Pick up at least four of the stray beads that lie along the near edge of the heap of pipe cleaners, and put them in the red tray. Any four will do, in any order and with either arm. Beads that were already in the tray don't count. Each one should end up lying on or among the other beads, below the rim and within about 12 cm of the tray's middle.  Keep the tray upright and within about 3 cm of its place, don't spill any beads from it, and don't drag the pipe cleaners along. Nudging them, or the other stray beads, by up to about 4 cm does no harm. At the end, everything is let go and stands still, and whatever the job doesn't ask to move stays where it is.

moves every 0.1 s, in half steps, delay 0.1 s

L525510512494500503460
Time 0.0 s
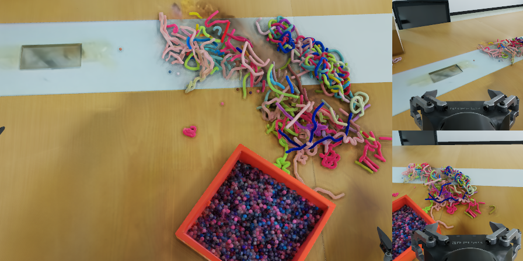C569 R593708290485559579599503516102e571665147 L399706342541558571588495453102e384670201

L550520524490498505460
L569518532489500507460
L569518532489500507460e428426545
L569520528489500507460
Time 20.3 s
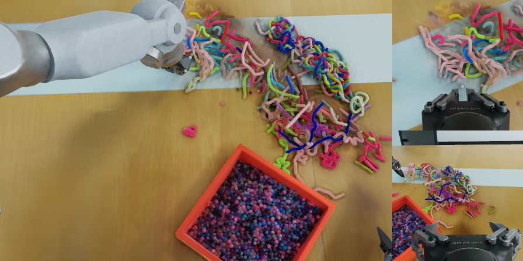C569 R593708290485559579599503516102e571665147 L490746384509597523594499466016e431618315

L501516506e524494504
L499510508
L499508508
L502508504
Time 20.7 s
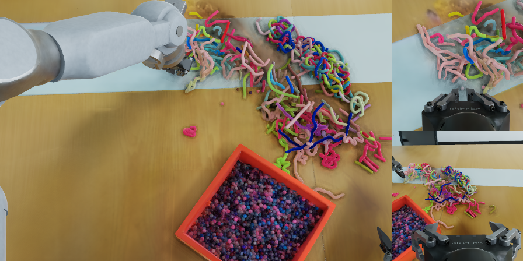C569 R593708290485559579599503516102e571665147 L490748385509597523594500466016e434618316

L502508498
L500504500
hold
hold
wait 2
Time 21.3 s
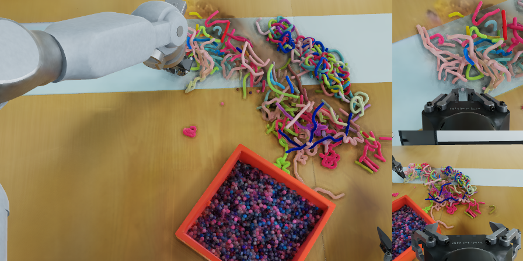C569 R593708290485559579599503516102e571665147 L490749385509597523594500466016e434618316

hold
hold
L500500500500500500484
L500500500500500500484
L500500500500500500491
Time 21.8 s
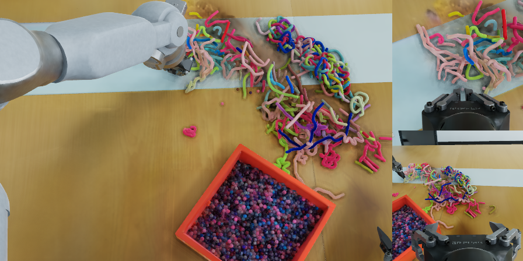C569 R593708290485559579599503516102e571665147 L490749385509597523594500466008e434618316

L500500500500500500495
L500500500500500500495
L500500500500500500495
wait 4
L503480492
L507462485
L521442468
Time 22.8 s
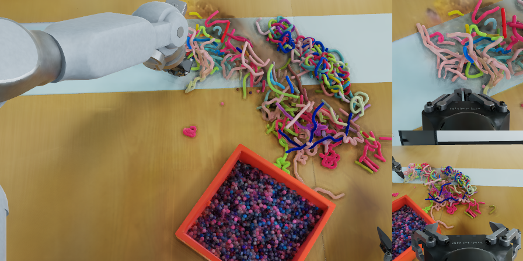C569 R593708290485559579599503516102e571665147 L490747384508597522594500466005e433617316

L534438449
L540448434
L540462434
L536468436
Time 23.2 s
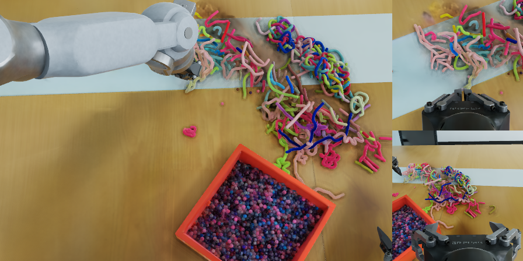C569 R593708290485559579599503516102e571665147 L495737375508597523594500466006e430608315

L536472434
L536474434
L536478432e486502497
L536480434e484512497
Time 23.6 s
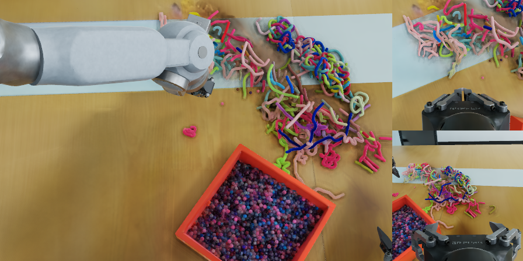C569 R593708290485559579599503516102e571665147 L501732363508597523594500466006e428604314

L540486428
L539490426
L538490430e496524502
L538488432e494536503
